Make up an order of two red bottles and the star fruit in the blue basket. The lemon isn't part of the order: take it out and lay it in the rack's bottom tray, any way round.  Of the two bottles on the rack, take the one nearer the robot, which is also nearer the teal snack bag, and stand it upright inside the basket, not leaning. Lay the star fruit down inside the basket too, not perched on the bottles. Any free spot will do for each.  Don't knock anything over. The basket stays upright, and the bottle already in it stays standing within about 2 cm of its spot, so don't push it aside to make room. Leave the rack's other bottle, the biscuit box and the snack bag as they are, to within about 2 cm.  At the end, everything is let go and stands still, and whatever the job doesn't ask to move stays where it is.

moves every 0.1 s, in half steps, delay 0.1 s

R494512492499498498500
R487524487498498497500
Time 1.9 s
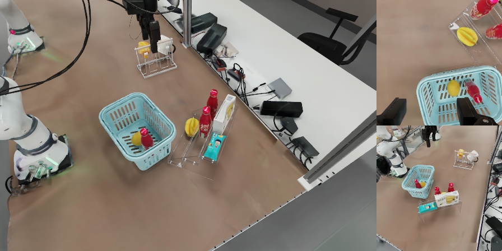C554 R463611422496600501547502412064e357551374

R477546473494494492500
R467562460493492488500
R464552462493492488500
R454556457495490486500
R452560454493488485500
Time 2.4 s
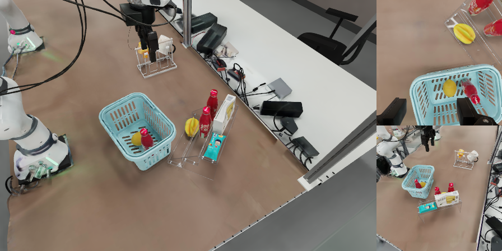C554 R461620418498600497548499412064e353551372

R448570449492488483500
R456554458493490485500
R456558458493490485500
R456560456494488482500
R452568451494488482500
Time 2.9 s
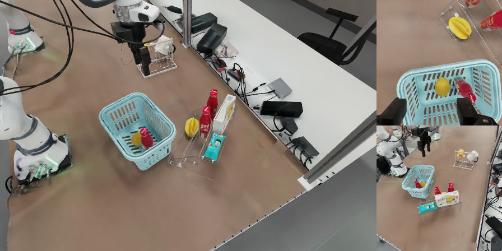C554 R454631411504600493552492415064e342550367

R460554460495490486500
R457554457493490485500
R459556456494490482500
R457566450493490480500
R461552459495492484500
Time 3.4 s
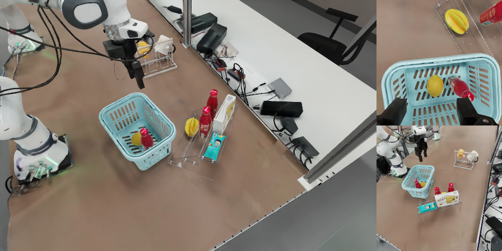C554 R448642404512599489555485418064e333550362

R460554458495494484500
R464550460495494484500
R466550458495494484500
R472538466496496485500
R475532471497498487500
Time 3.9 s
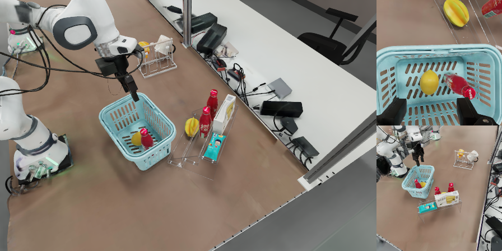C554 R441654397518597486559478422064e324552358

R481524475497500487500
R485520477497500487500
R489518479499500488500
R490514480499500488500
R493508485500500490500
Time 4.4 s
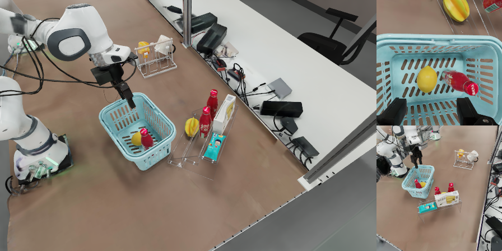C554 R438659395522597486559475423064e320553357

R493508485498500491500
R495508486498500491500
R493508485498500491500
R495506486498500491500
R497502490498502491500
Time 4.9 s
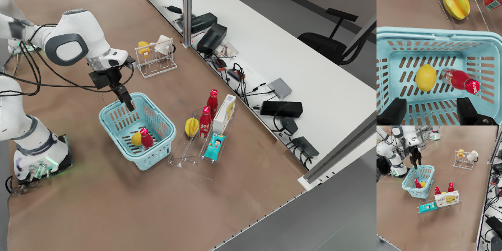C554 R437662393523596485560474424064e318554356

R501498492500502493500
R502496493500502493500
R502494493500502493500
R502496493500502493500
R504496495500502493500
R504496495500502493500
R504494495500502493500
R504494492500502493500
R504494492500502493500
R504494492501502494500
R504496495501502494500
R504496495501502494500
R504510495501502494500
R505526494501502494500
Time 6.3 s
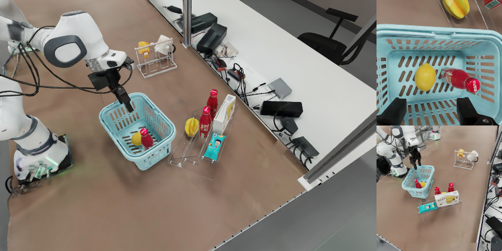C554 R436662392524596485559473424064e318554357

R510554493501502494500
R511578491
R511570494
R512580496
R515582496
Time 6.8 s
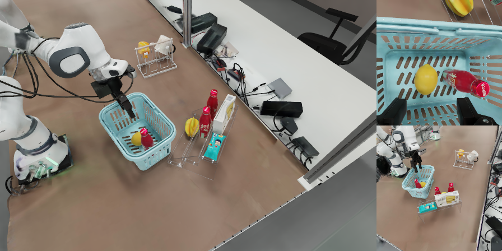C554 R436672392526596486559473424064e322553359

R515580496
R515588496
R515594496499502496500
R514582499
R512586499
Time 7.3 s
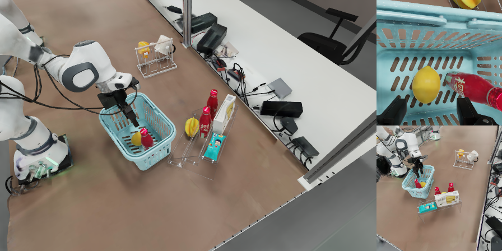C554 R438686391527595484559471425064e334550366

R512588499
R513584497500502497500
R516582498
R517556502
R519550505500502497500
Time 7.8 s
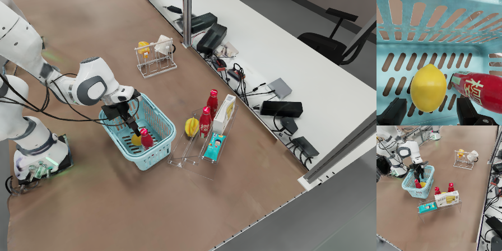C554 R438701388528594483559469425064e350550371

R519542505
R518532507
R516532505
R515528503502502496500
R515526503
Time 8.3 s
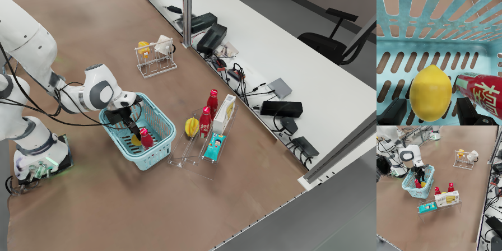C554 R439708388529594481558467426064e361552371

R514524502
R514524502
R513522500
R513522500500502497500
R513518500
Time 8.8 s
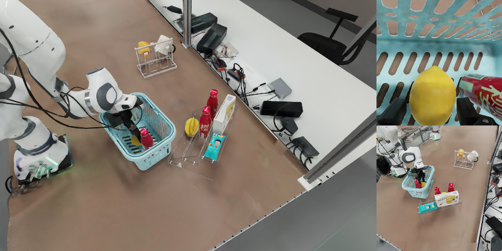C554 R439712388530594481558466426064e367554371

R510512500
R510508500
R509504498
R507504500
R506504498
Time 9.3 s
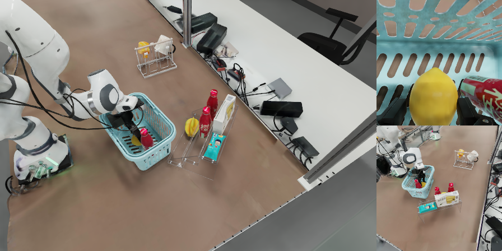C554 R440714388530593481558466425064e369554371

R506504498
R506504498
R506504498
R506502498
R506502498
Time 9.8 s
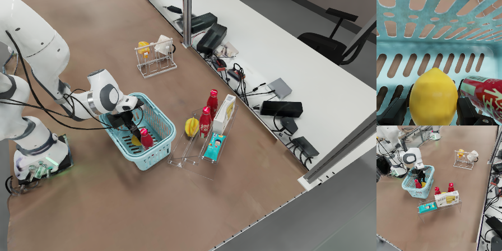C554 R440714388530593481557466425064e369555371

R506502498
R503502498
R503502498
R503502498
R502502496
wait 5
R500502497500502500460
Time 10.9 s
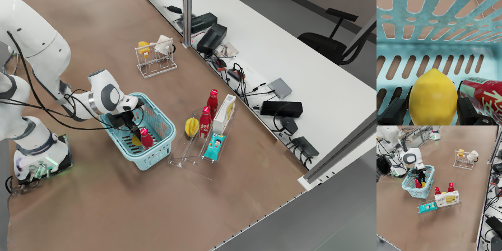C554 R441714388531593481557466425064e370555371

R500500497500502500460
R499500498500500500460
R497502500500500500460
R497502500501500502460
R497502500501500502460
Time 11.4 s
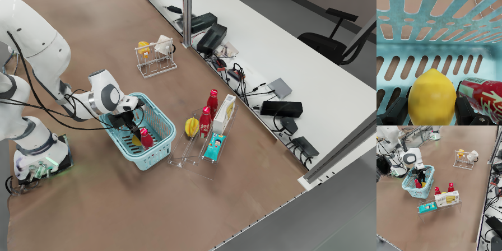C554 R441714388531593481557466425058e370555371

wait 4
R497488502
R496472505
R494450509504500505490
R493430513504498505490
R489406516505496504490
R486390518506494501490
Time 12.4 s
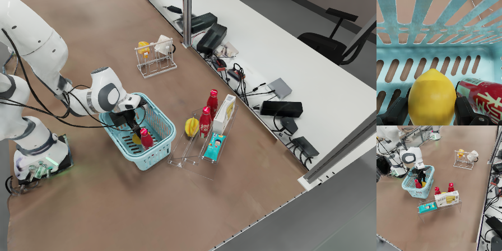C554 R442711389527594482556469423058e366554371

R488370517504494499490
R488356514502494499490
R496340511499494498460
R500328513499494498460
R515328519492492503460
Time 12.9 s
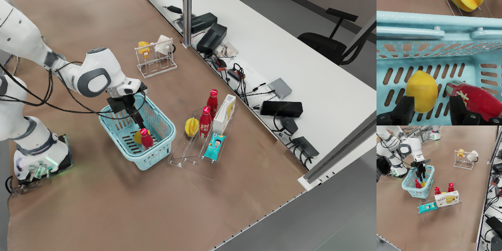C554 R445690392526595483557471423043e346550370

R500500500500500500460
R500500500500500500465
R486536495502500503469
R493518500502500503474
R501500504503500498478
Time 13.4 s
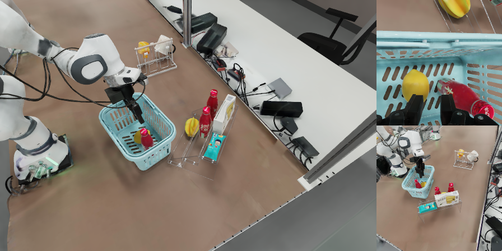C554 R445681392526595480557469424019e337550368

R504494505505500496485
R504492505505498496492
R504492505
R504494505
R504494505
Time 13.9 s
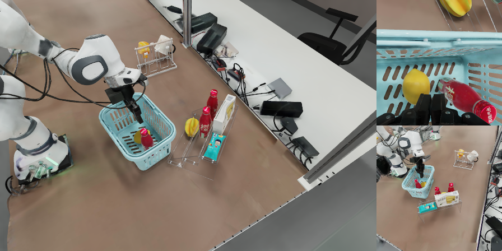C554 R445681392525595480557469424000e338550368

R504494505505498496540
R504494505503498498540
R504494505503498498540
R504494505503498498540
R504494505503498498540
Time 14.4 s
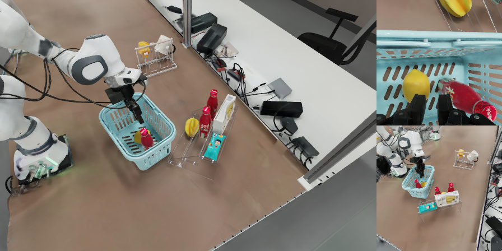C554 R445681392526595480557469424019e338550368

R504494505503498498540
R502494503503498498535
R501494502503500498528
R500496500502500499522
R497496500502500499515
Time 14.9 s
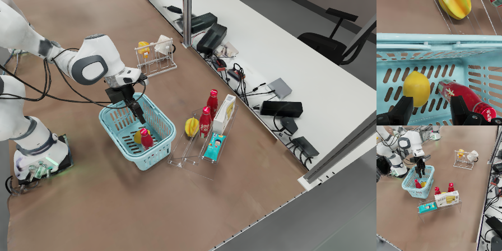C554 R446681392526595481557469424052e338550368

R497496500502500499509
R497496500
R497496500
R497496500
R497496500
R494498499
R494498499
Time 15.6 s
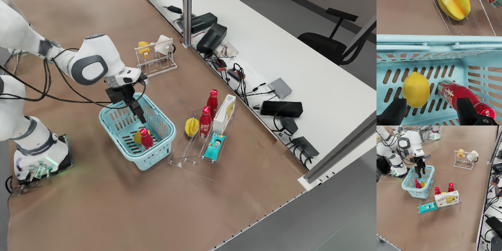C554 R446681392527595482556469423064e338550368

R494500499
R494500499
R491516502503498500500
R490532503504498499500
R485562504508496497500
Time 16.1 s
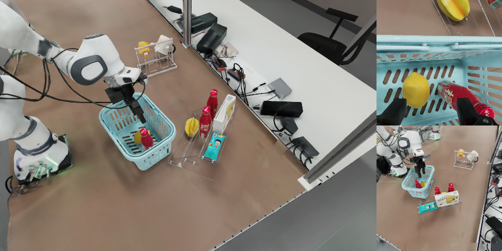C554 R446681392528594482556469423064e338550368

R482586503509494496500
R484578502508496497500
R485584504506498498500
R490586507506498498500
R496586508
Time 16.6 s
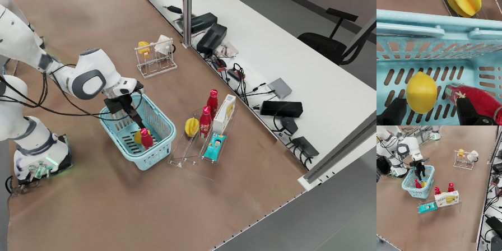C554 R444692392532594488557470424064e344550370

R498588507503500500500
R503582508
R513572510500502500500
R520554513
R520546513
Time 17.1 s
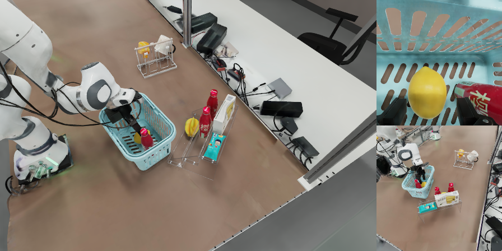C554 R441705391533594488558470424064e358551371

R520540510
R519536508
R516534505499502498500
R515532503
R516530501
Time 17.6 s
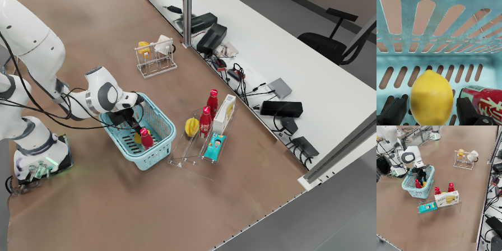C554 R442710392533594489557470424064e367554371

R517530499
R516526498
R516522498
R516516495
R514514495
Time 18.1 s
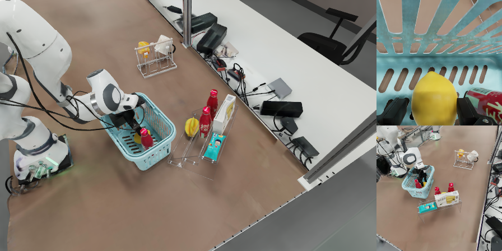C554 R443713393533594489557471423064e371555370

R512514496
R509514496
R509512496
R509512496
R509512496
R509512496
R509512496
R509512496
R509508498
R506504501
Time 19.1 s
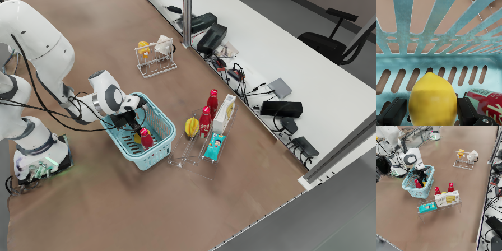C554 R444714392533594488557470423064e373556370

hold
hold
hold
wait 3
R501498502
R501498502
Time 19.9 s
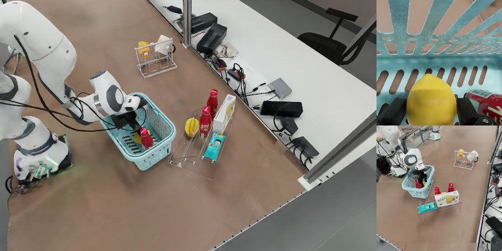C554 R444715392533594488557470423064e374556371

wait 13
R498500497
R495502494
R495502494
R495502494
R496502495
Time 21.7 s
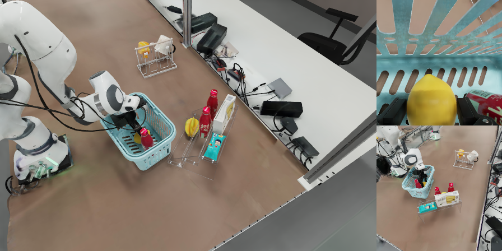C554 R444715392534593487557469424064e374556371

R496502495
R496502495
R496502495
R496502495
R496502495
R496502495
R496502495
R496502495
R495502496
R496500498
hold
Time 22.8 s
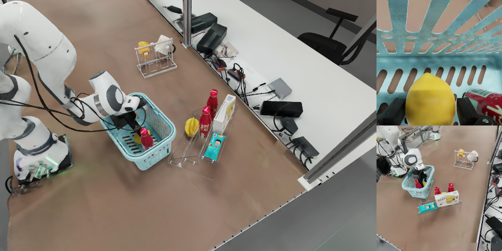C554 R444715391534593487556469423064e374556371

hold
hold
R498500501500500500460
R498500501500500500460
R498500501500500500460
R498502501500500500460
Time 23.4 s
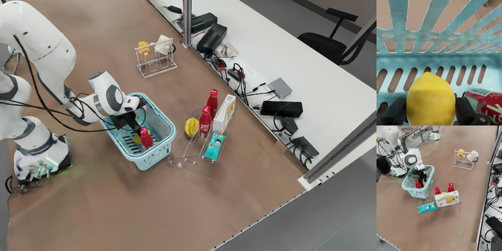C554 R444715391534593487556469424059e373556371

R498502501500500500460
R498502501500500500460
hold
hold
hold
hold
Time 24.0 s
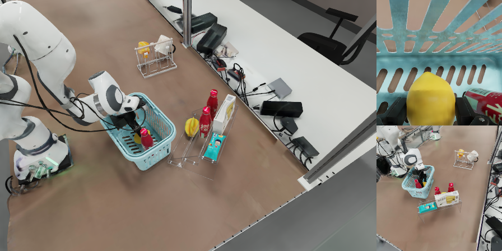C554 R444715391534593487556469423058e373556371

hold
R497488502
R498474504
R496454508502498503490
R497434510
R497412512504496502490
R495400514506494501490
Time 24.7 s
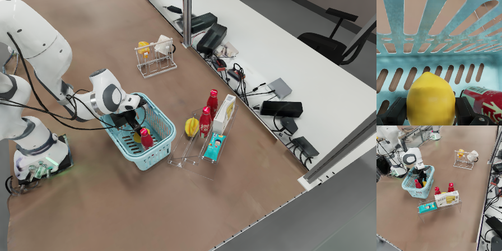C554 R444712391531594487556470423058e369555371

R495384514506494498490
R495372514505492496490
R500354510502492496490
R502342503500494497490
R512334506497494500490
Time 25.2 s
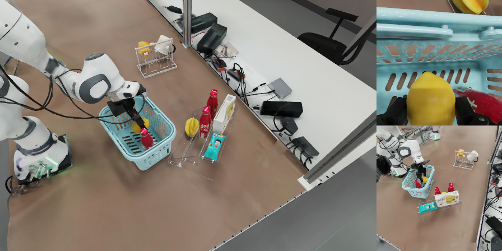C554 R445694394530595489557473422058e349550370

R519332511494492502490
R537344522484490512490
R553360533475488519490
R564396541468488527490
R572430551463488531490
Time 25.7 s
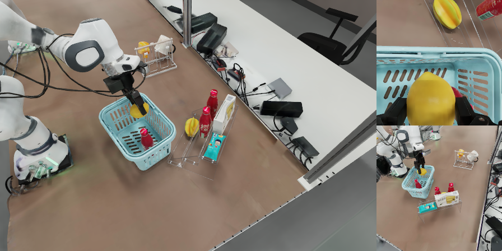C554 R449666394527594479559466427058e333550366

R576466560463486534490
R582490561460484536490
R591506559458484534490
R598514559458484534490
R603524562460484533490
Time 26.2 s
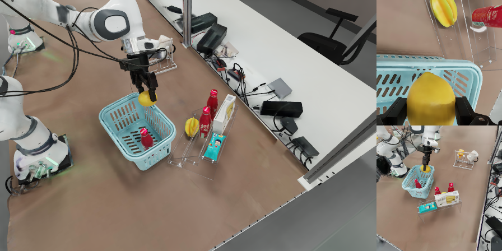C554 R459658400514589456570460440058e353551375

R605530565462484532490
R589528557469486526490
R587536557474488522490
R579536550477490520490
R574532547482490519490
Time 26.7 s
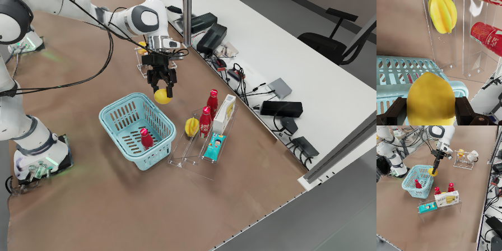C554 R474665408506577436579458456058e380562388

R559524541487492515490
R552522535491494514490
R543518530491494512490
R539514525493494510490
R535514523494494509490
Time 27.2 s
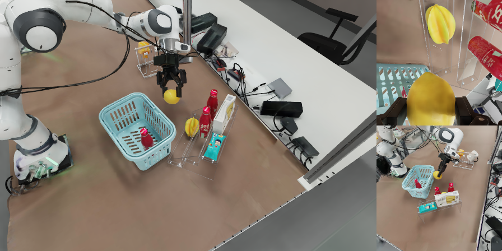C554 R481669412504572431582459461058e390572395

R531512521496494511490
R523508517497496510490
R522506516497496510490
R522506516496494508490
R523508517496494508490
